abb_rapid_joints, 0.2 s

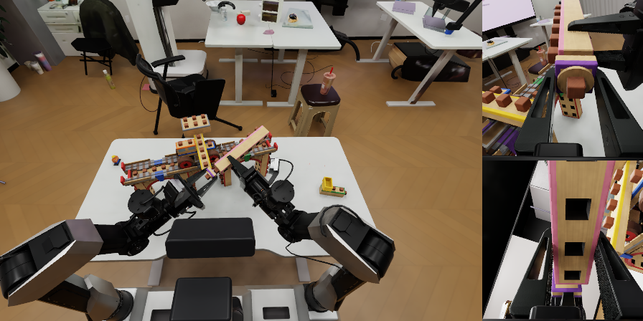R joints 44 96 -35 -73 -1 78, 309 -47 307, 74 64 22, 29 0 -96, 31. L joints -47 94 -33 -70 -3 13, 269 14 296, 61 -77 20, -74 -64 -22, 30. Camera -86 -54 804, 62 -4 -78, -4 -100 1
T_ROB_R: MoveAbsJ [43.8,96.0,-34.6,-73.0,-0.8,78.0], vmax, fine, tool0;
T_ROB_R: g_MoveTo 31.4;
T_ROB_L: MoveAbsJ [-47.2,93.6,-32.6,-70.3,-2.5,12.5], vmax, fine, tool0;
T_ROB_L: g_MoveTo 30.4;

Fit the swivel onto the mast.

T_ROB_R: g_MoveTo 0.0;
T_ROB_L: MoveAbsJ [-47.4,94.2,-32.7,-70.7,-2.4,12.3], vmax, fine, tool0;
T_ROB_L: g_MoveTo 0.0;
